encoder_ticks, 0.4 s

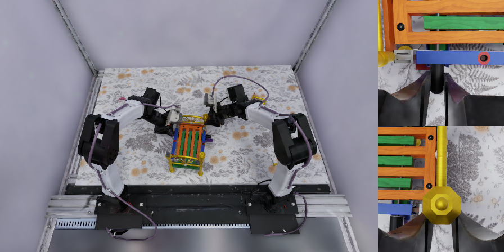R joints 20 104 66 -15 -52 -46, 348 -52 97, 8 87 -49, 100 -10 0, 19. L joints -19 105 70 -44 44 74, 310 107 66, -8 -70 -71, -99 13 -1, 15. Camera -180 10 949, 51 2 -86, 0 -100 -2
2274,3235,2796,1880,1462,1527,19,1831,3238,2848,1543,2544,2889,15

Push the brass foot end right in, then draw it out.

2269,3242,2805,1881,1463,1528,19,1831,3238,2848,1542,2544,2890,0
